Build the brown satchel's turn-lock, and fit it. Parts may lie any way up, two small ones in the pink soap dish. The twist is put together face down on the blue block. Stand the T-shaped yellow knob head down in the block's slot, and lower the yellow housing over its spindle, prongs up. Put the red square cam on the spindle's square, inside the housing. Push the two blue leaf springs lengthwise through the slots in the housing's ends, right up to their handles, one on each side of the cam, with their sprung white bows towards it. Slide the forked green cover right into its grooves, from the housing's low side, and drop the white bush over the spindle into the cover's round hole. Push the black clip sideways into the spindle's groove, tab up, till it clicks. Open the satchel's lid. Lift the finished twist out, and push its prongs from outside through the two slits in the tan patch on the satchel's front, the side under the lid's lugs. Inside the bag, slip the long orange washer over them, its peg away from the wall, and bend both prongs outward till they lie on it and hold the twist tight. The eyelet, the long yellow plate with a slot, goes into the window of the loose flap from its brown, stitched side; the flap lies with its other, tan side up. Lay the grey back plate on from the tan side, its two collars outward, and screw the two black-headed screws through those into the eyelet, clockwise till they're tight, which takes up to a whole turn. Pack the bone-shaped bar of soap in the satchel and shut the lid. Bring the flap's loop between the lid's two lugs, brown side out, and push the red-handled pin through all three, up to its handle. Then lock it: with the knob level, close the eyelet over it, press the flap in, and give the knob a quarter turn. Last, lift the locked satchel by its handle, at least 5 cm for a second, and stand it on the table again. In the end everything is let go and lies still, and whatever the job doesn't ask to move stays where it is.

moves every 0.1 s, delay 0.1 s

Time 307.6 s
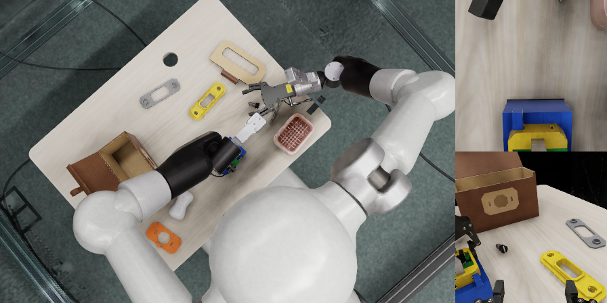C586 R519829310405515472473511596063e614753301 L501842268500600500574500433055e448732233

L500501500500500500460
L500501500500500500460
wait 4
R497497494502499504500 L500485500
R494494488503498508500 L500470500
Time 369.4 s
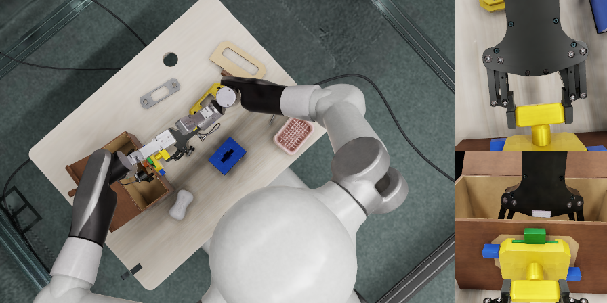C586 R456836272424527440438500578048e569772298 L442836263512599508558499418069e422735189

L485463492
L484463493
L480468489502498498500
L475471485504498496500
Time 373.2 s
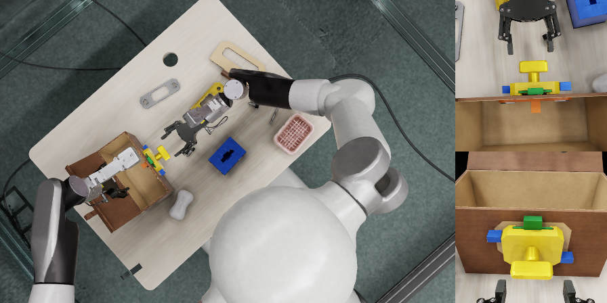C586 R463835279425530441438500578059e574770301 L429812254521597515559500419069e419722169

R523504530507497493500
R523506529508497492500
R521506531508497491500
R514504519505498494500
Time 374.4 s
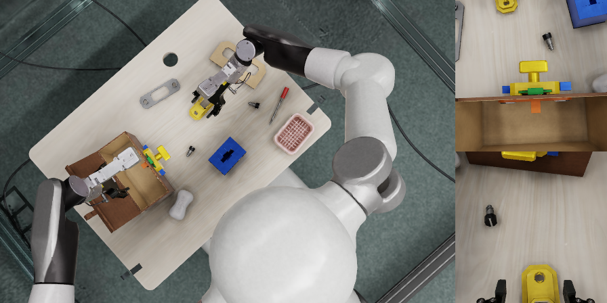C586 R486842309446565447429499571059e581757312 L429812254521597515559500419069e419722169

R510503516503499496500
R512504514504498495500
R511503515504499496500
R509502512503499497500
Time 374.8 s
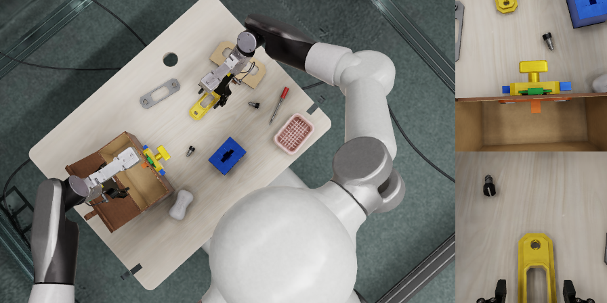C586 R490843316451571450428499569059e581756313 L429812254521597515559500419069e419722169

R508502510502499497500
R506501508502499498500
R505502506502499498500
R505502506502499498500
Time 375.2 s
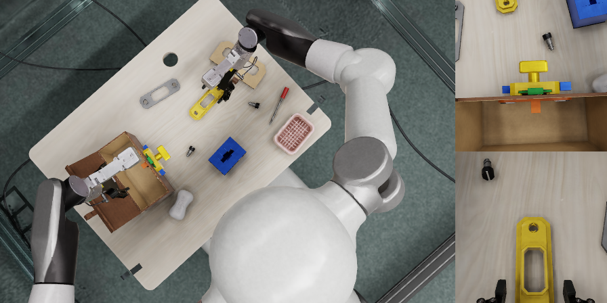C586 R493844320454574452427499568059e580755314 L429812254521597515559500419069e419722169

R506502506502499498500
R506501506
R504501504501499498500
R502501502
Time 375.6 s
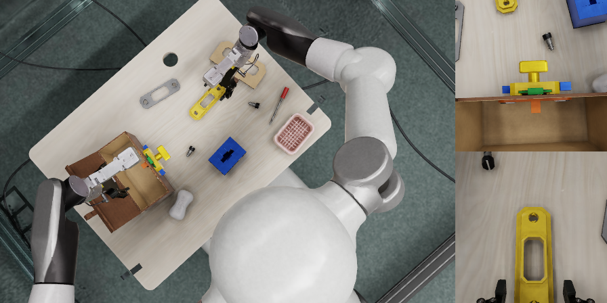C586 R495845322456576453426499568059e580754315 L429812254521597515559500419069e419722169

hold
hold
hold
R494505492
R489509487
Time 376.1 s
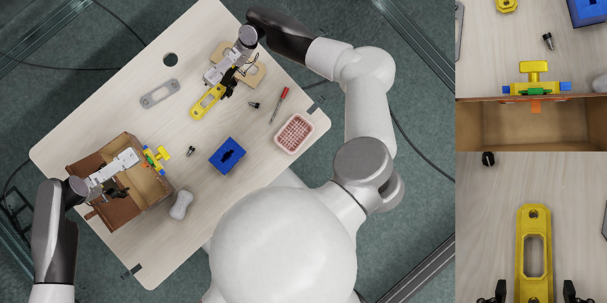C586 R495845322457577453426500567059e580754315 L429812254521597515559500419069e419722169

R489509486
R493510490
R494510492
R495509493
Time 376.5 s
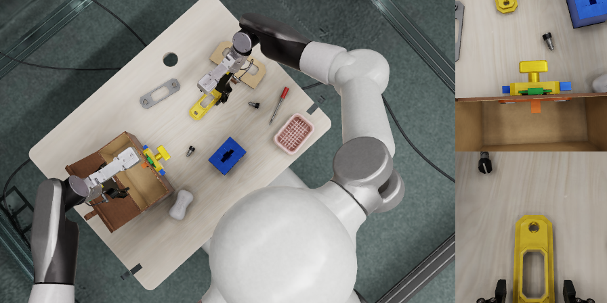C586 R491848318457577453426500567059e577756314 L429812254521597515559500419069e419722169

R496506494
R497506496
R497507496
R497507495
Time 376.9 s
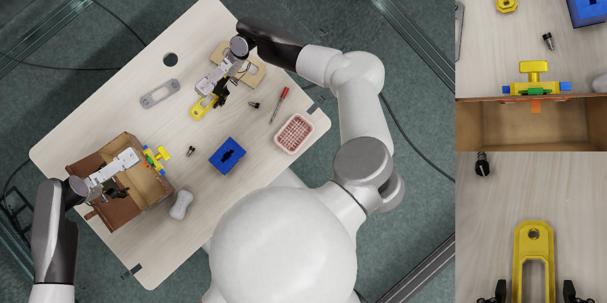C586 R489851317457577453426500567059e575757313 L429812254521597515559500419069e419722169

R497507495
R498505497
R500503498499500500460
R500501499500500500460
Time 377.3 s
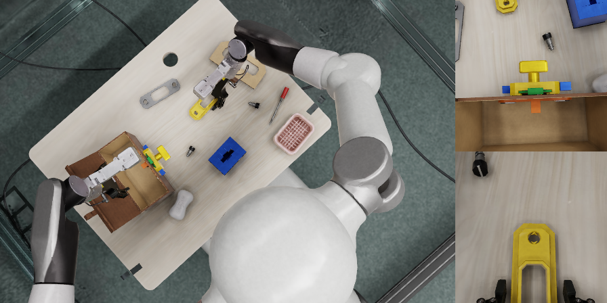C586 R488853315457577453426500567054e573758312 L429812254521597515559500419069e419722169

R500501499500501500460
R501500499500500500460
R501501499500500500460
R501501499500500500460
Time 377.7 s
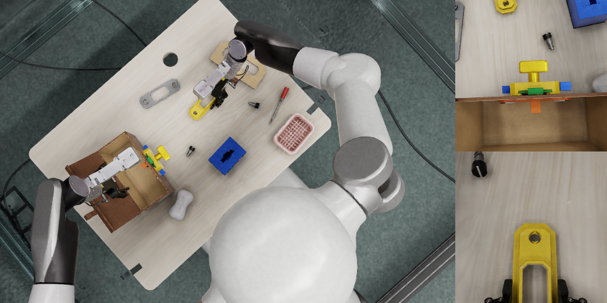C586 R488853315457577453426500567046e574758312 L429812254521597515559500419069e419722169

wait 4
R501490500
R501479500
R499479491500495501490
R497485481500489501490
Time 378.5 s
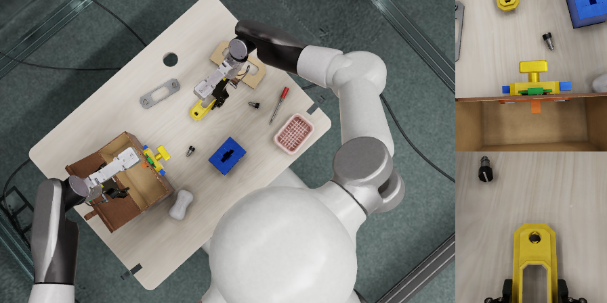C586 R489849314458577453425500567046e576757313 L429812254521597515559500419069e419722169

R497495474500486500490
R496499476500488501490
R497500480499490501490
R498503487499493500490
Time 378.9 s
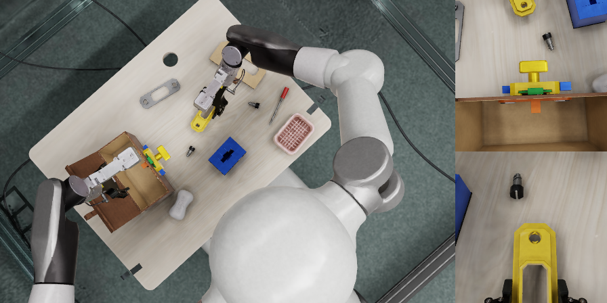C586 R489847305466577446415500553046e574757313 L429812254521597515559500419069e419722169

R497506492500495500490
R498506493500496500490
R498504494500497500490
R498502497
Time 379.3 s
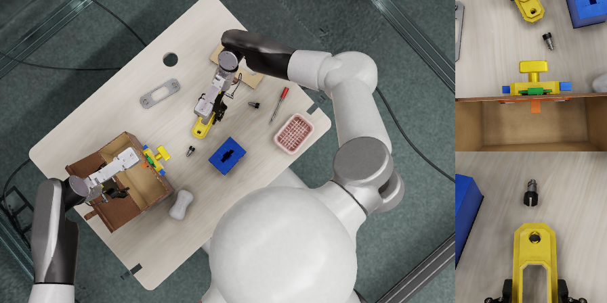C586 R489850301470577443412500547046e571758312 L429812254521597515559500419069e419722169

R498503499
R499505500e494497502
R499507500e493498501
R498505502
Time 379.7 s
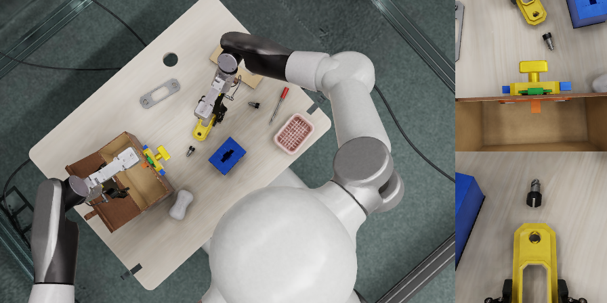C586 R489852300471577443412501547046e570758312 L429812254521597515559500419069e419722169

R497501502
R498500501
hold
R498499501
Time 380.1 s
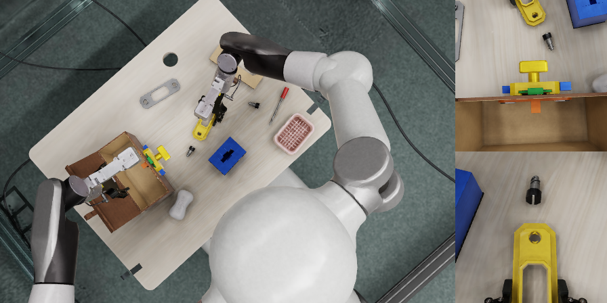C586 R489853300471577443411500546046e568758312 L429812254521597515559500419069e419722169

R498499501
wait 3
R499500501500500500514
R499500500500500500509
R500500500500500500507
hold
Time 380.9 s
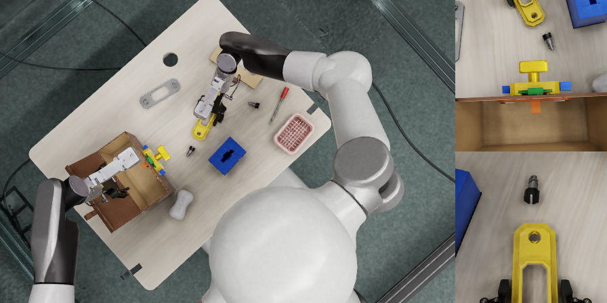C586 R488853301470577443412500547054e568758312 L429812254521597515559500419069e419722169

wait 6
R504490507
R508480514
R512480526505501498516
R515485531510502495516
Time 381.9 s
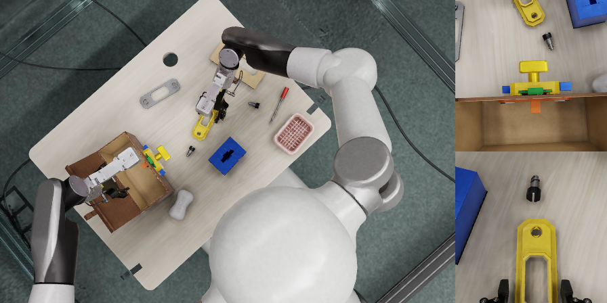C586 R490848304471578444412501547056e571756314 L429812254521597515559500419069e419722169

R510491521507501496511
R511494522508502495500
R516496527512502492500
R518494533515503492500
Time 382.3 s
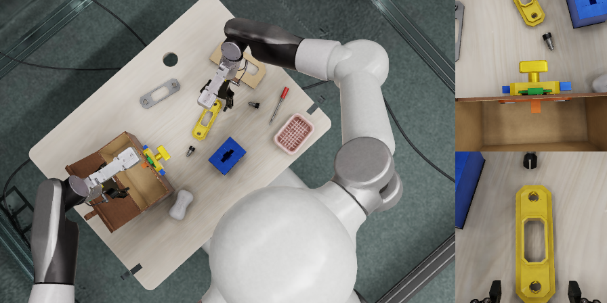C586 R496846314476586455413502549069e576751317 L429812254521597515559500419069e419722169

R516493533515503492500
R510496520508501495500
R508496517507501496500
R511497519509502495500e502488505
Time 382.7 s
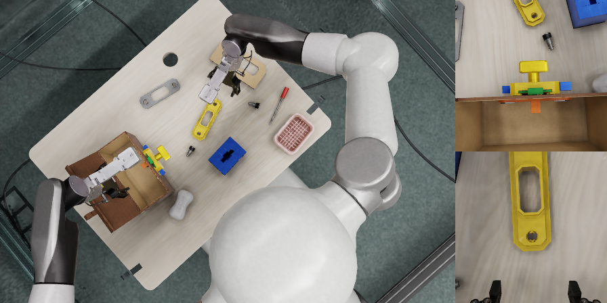C586 R501844325483594471415501552069e579746320 L429812253521597515559500419069e419722169

R511496520509502495500e502487506
R506497512505501497500
R504498510504500498500
R505498510505501497500
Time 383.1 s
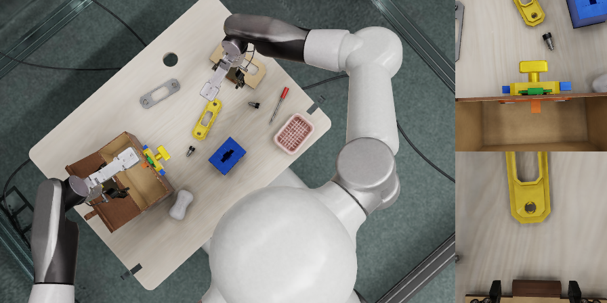C586 R505843331488597481416501554069e579742321 L429812253521597515559500419069e419722169

R506498511505501497500
R504498508503500498500
R504499507503501498500
R504499507503501498500
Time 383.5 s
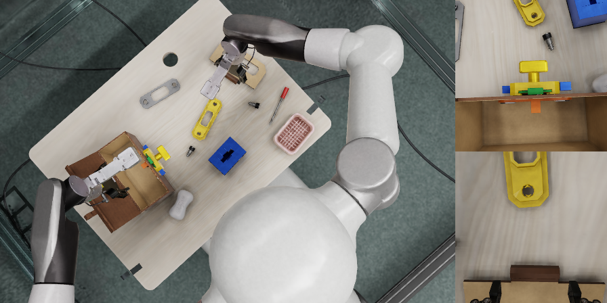C586 R507842335491599487416500555069e580741322 L429812253521597515559500419069e419722169

R504499506503500498500
R504498507503501498500
R503499504
R502499502e498494502
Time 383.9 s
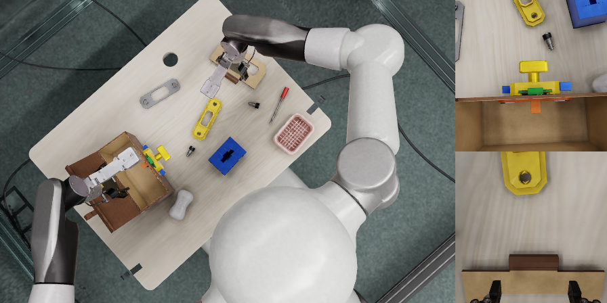C586 R508842337494599491417500556069e580741322 L429812253521597515559500419069e419722169

Re498495502
R500499502
hold
hold
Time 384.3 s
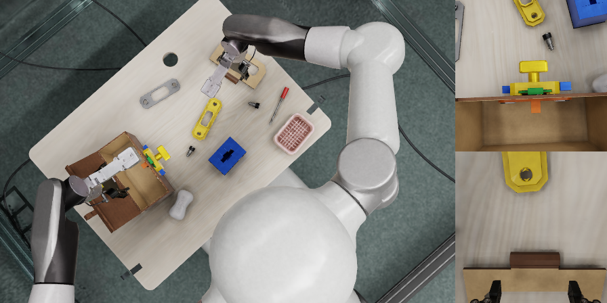C586 R508842338494599491417500556069e579740322 L429812253521597515559500419069e419722169

R497509496
R495516493
R496518491
R498516495
R499514497
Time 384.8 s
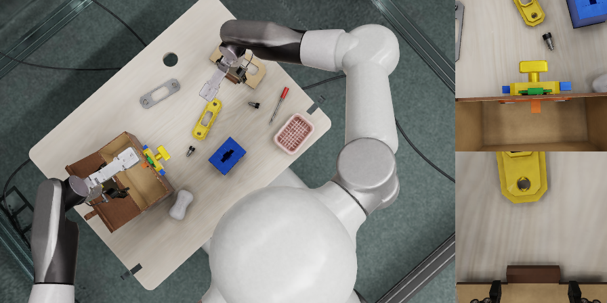C586 R507847336494599491417500556069e577742321 L429812253521597515559500419069e419722169

R500512497
R500508497
R500507497
R499508498
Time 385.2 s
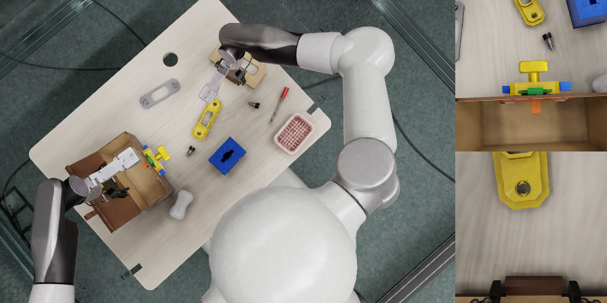C586 R506851335494599491417500556069e575744321 L429812253521597515559500419069e419722169

R500509498
R500509498
R501507499
R500503499500499500460
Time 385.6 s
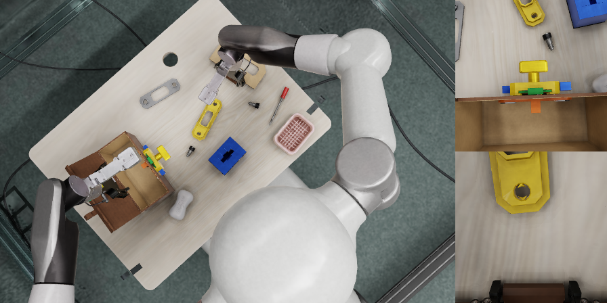C586 R506853335494599491417500556069e574745320 L429812253521597515559500419069e419722169

R500501499500499500460
R500501499500500500460
R500501499500500500460
R500501499500500500460
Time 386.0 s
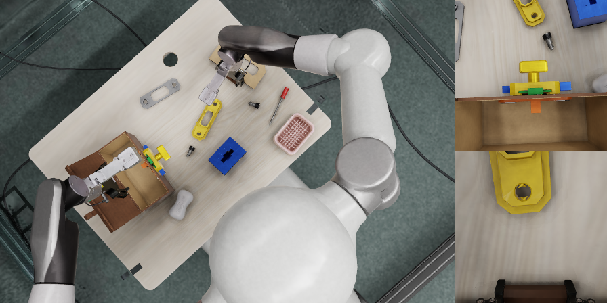C586 R506854335494599491417500556060e574745320 L429812253521597515559500419069e419723169

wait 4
R500493499 L509502512501497501500
R500485499 L518504523501494501500
R501481502 L526505527501495500500
R499483499500495500490 L525507528500496500500
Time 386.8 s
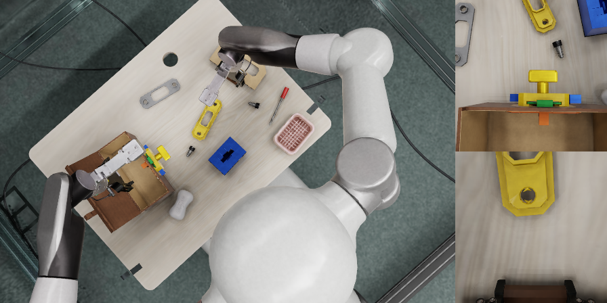C586 R506851334494599491417500555060e575744321 L433813259518597517564501423069e419724173

R498486494500490500490 L525509528500495501500
R498488492501489500490 L524509527501495501500
R499491492501488500490 L524513525501496500500
R499494491501487500490 L523516526501495500500
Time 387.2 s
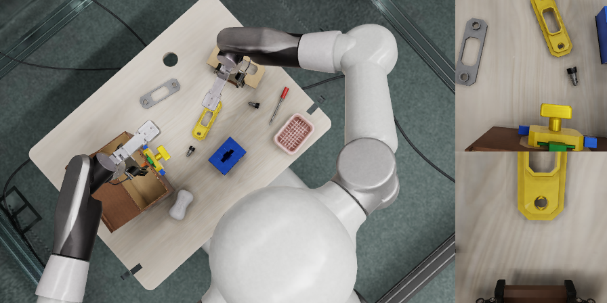C586 R506847331495599491410499544060e576742322 L441816270515597519570503428069e420730183

R499495491501488500490 L523516525500495500500
R499495491501488500490 L523519523500496500500
R499495491501487500490 L522522523501496500500
R499495491501487500490 L522522520500496500500
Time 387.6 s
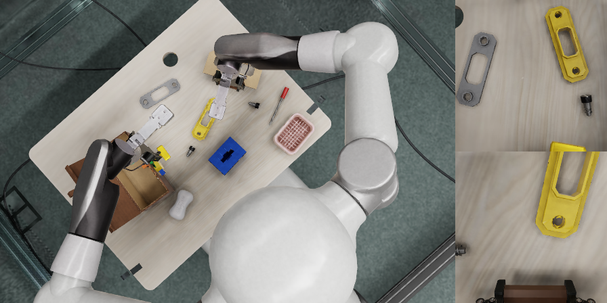C586 R505846326496600491404499527060e576740322 L449823279513597521575504434069e424737192

R499495491501487500490 L521523520500496500500
R499495490502487500490 L521524522500496500500
R499496491502488500490 L521524520500496500500
R499496488501485500490 L514513512
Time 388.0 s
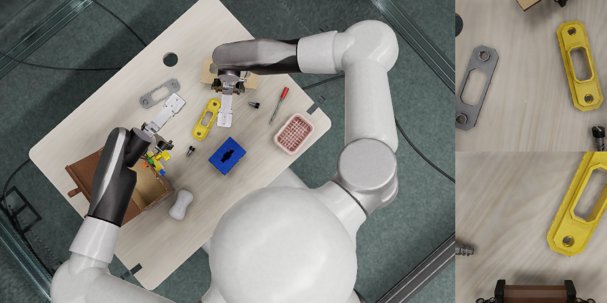C586 R505845322497600493400498508060e576739323 L456833288510597522579506438069e429745200

R498497486501482500490 L507504503
R497497484501480500490
R497498485502480501490
R497499485502481501490
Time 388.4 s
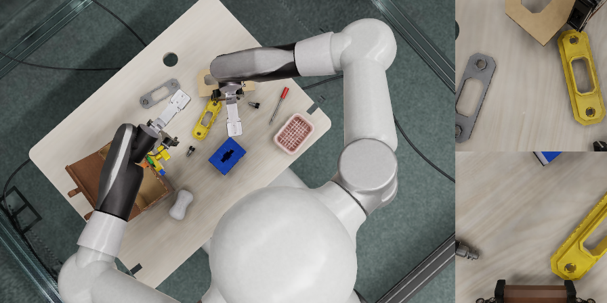C586 R505844316499600494402498482060e574739323 L458835289510597522579505439069e432747203

R497500484501481500490
R496501484502481500490
R496501485502481501490
R497502484501480501490 Le498494503
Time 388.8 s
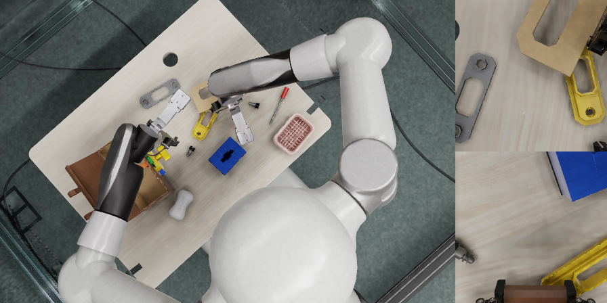C586 R504845309500600496410498456060e571738323 L458835289510597522579505439069e432747203

R497503485502481500490 Le497493503
R497504484502481500490 L498499501
R496505483501481501490 L499499501
R498502491501489500490
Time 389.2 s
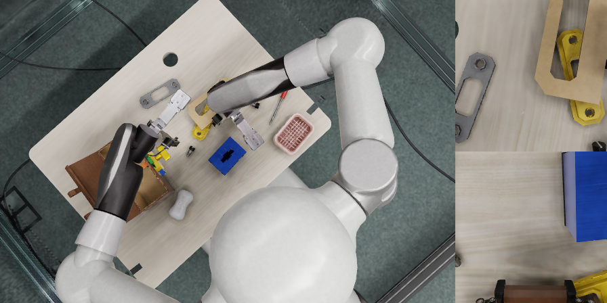C586 R504847302500600497426499433060e568739322 L458835289510597522580505440069e431746203

R498502493501490500490
R497502493502488500490
R498502491501488500490
R498500495501493501490
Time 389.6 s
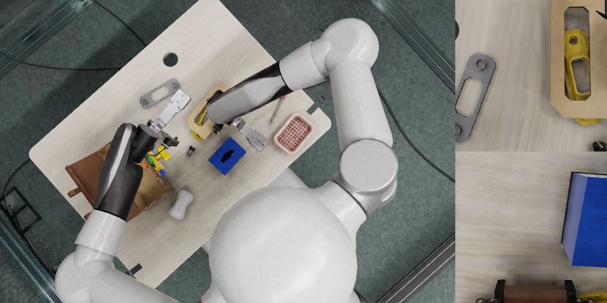C586 R503849298501600499438499421060e565740322 L458835289510597522579505439069e431746203

R498500497501495501490
R498501496501494500490 Le498494503
R498502495501492500490 Le498493503
R497501495501492500490 L498500501
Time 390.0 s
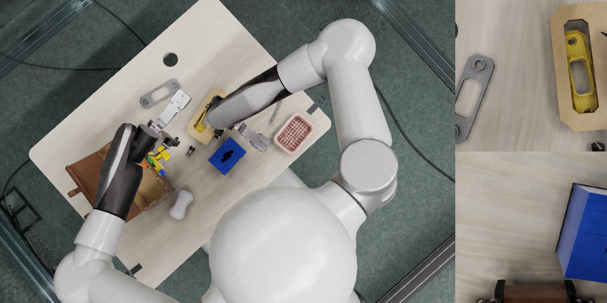C586 R503850295500600499446500416060e563740322 L458835289511597522579505440069e431745204

R498501495501492500490
R497500498501495501490
R498499501
R499498503
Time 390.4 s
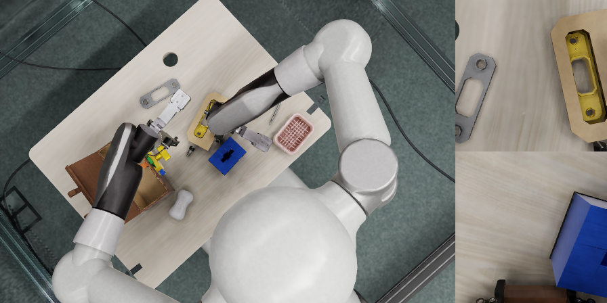C586 R503851293500600500454500411060e562740321 L458835289510597522579505439069e431744204

R499499503
R499499503
R499499503
R499499503
R499499503
R499499503
R499499503
R499499503
R499499502
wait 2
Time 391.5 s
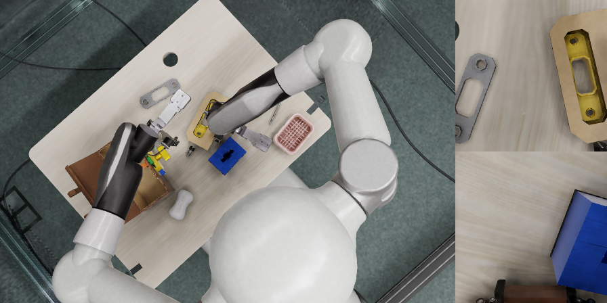C586 R503850293500600500454500411060e562740321 L458835289510597522579505439069e431744204

hold
R500503501
R501506501499500499490
R501506499
R501504498
R500502497
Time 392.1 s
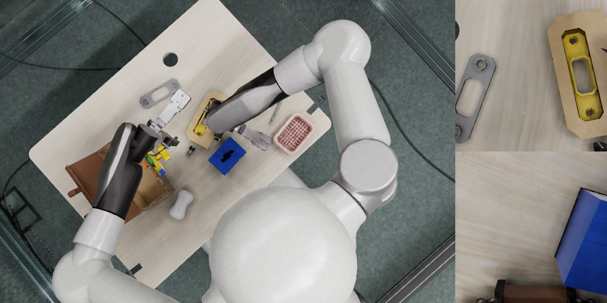C586 R502852295500600500453500412060e561740321 L458835289510597522579505439069e431744204

R501501497
R501501497
R501501498
R501501498
R501501498
R501501498
R501501498
R501501498
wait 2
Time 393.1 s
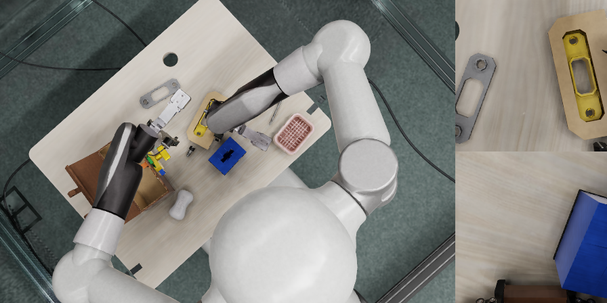C586 R503852294500600500454500411060e561741321 L458835289510597522579505439069e431744204

hold
hold
R499500499
hold
hold
hold
hold
hold
R500501500
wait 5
R500502500
R500504501
R501505500
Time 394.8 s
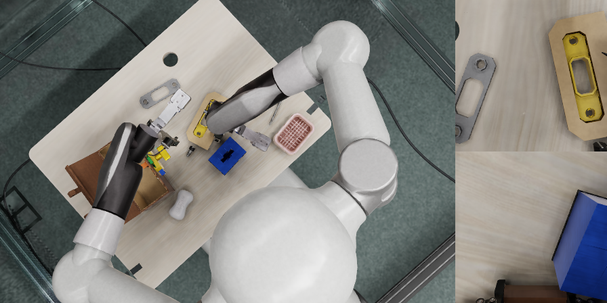C586 R502853294500600499454500411060e561741321 L458835289510597522579505439069e431744204

R501505500
R500503500
hold
hold
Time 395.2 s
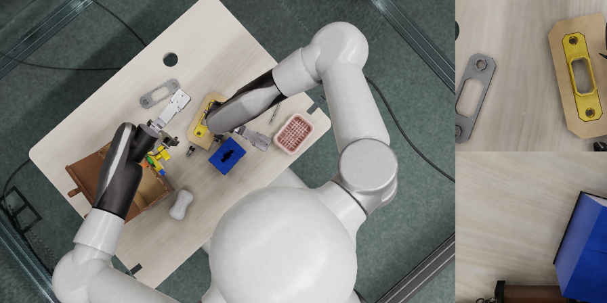C586 R502854294500600500454500411060e561742320 L458835289510597522579505439069e431744204

hold
R501500500500500500514
R501500500500500500509
R501500500500500500508
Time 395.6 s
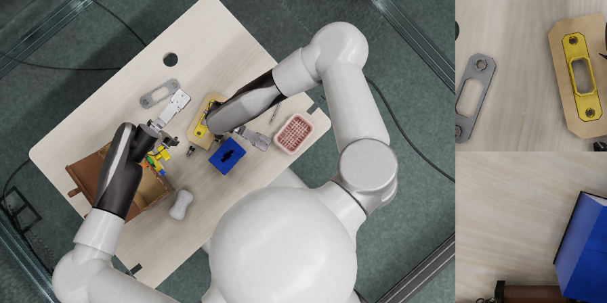C586 R502854294500600500454500411063e561742320 L458835289510597522579505439069e431744204

hold
hold
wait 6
R500488500 L491496508503499496500
R499475500 L483493517505499491500
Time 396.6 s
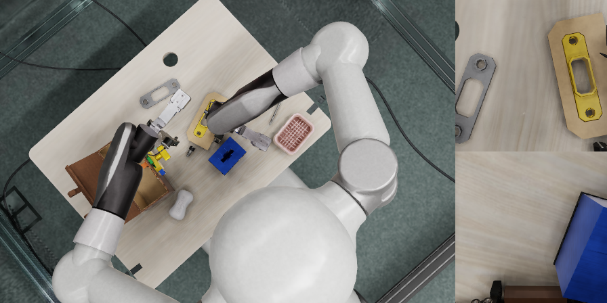C586 R503854293501600499454500411068e561741321 L458835290512597523579505439069e431744204

R486474512502498503464 L475492519506498491500
R475481522503496506464 L476492517505498492500
R477488522502497505475 L483495512504499493500
R476492523503497505493 L490497507502499497500
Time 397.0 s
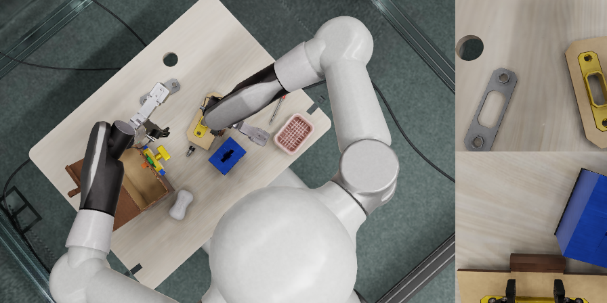C586 R498846297497600501457499410037e562737322 L451832297524592530580499440069e430742204

R472494525503496506500 L497499501
R471494525503495507500
R471494526503496507500
R471495526503496506500
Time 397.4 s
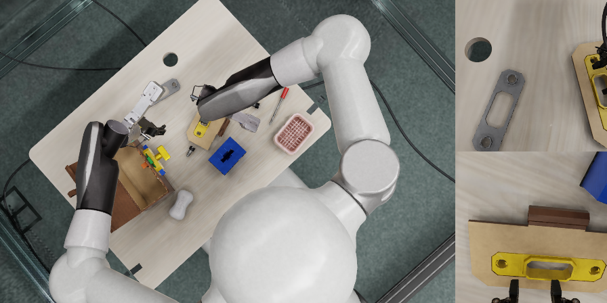C586 R488844307488599504463499407033e559736322 L450832298525592531580499440069e430742204

R471495526503496506500
R471494526503496507500
R471494526503496507500
R474495524503496506500
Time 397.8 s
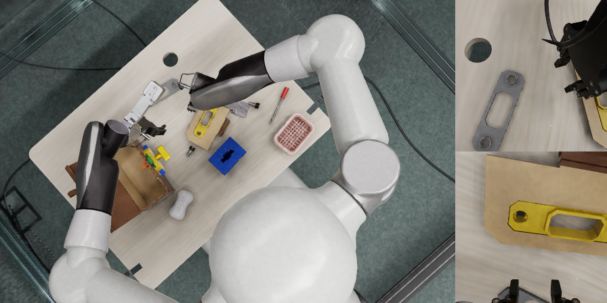C586 R477843316478597506469499405033e556735322 L450831298525592531580499440069e430742204

R483497516502497503500
R486497513502498503500e496503498
R486497512502498503500e496503498
R487498511501499503500
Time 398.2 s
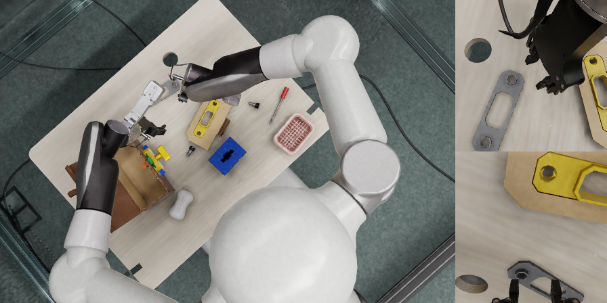C586 R469841323472596508473500404033e553735321 L450831298525592531580499440069e430742204

R489498509501498502500
R491498508
R492498507501499502500
R492498507
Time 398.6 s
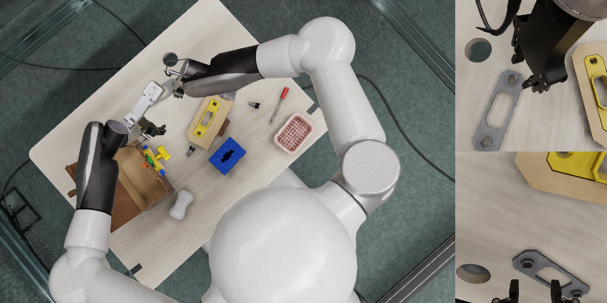C586 R466841326470595508475500403033e552735320 L450831298525592531580499440069e430742204

R493498507501499502500
R493498506
R494498505
R496498504
